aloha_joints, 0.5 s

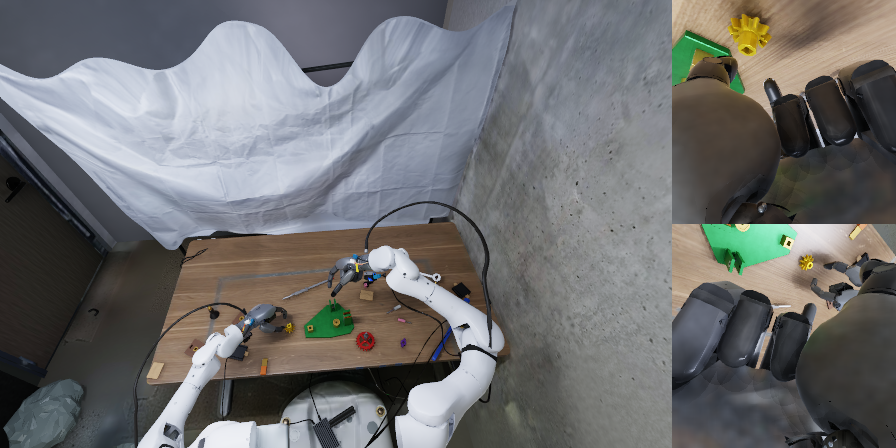R joints 4 -56 -46 -122 19 -47 55, 469 -33 330, -54 34 -77, -84 -12 53, 52, tips -75 -136 221, -75 -200 222, -31 -144 124, -10 -148 122, 4 -150 111. L joints 58 56 17 -101 20 -15 -15, 480 188 71, -3 -49 -87, 100 -4 -1, 31, tips -51 141 226, -50 182 227, -23 143 133, -4 147 129, 11 154 117. Camera -90 -40 1311, 67 -1 -75, -6 -100 -3
[1.017, 0.976, 0.290, -1.769, 0.341, -0.266, -0.266, 0.33, -0.051, 0.141, 0.226, -0.050, 0.182, 0.227, -0.023, 0.143, 0.133, -0.004, 0.147, 0.129, 0.011, 0.154, 0.117, 0.074, -0.983, -0.802, -2.129, 0.340, -0.827, 0.968, 0.54, -0.075, -0.136, 0.221, -0.075, -0.200, 0.222, -0.031, -0.144, 0.124, -0.010, -0.148, 0.122, 0.004, -0.150, 0.111]

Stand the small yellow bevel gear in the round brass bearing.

[1.001, 0.964, 0.309, -1.728, 0.355, -0.303, -0.247, 0.34, -0.051, 0.141, 0.226, -0.050, 0.182, 0.227, -0.023, 0.143, 0.133, -0.004, 0.147, 0.129, 0.011, 0.155, 0.117, 0.074, -0.983, -0.802, -2.129, 0.340, -0.827, 0.968, 0.53, -0.075, -0.135, 0.221, -0.075, -0.200, 0.222, -0.031, -0.144, 0.124, -0.010, -0.148, 0.122, 0.004, -0.150, 0.111]
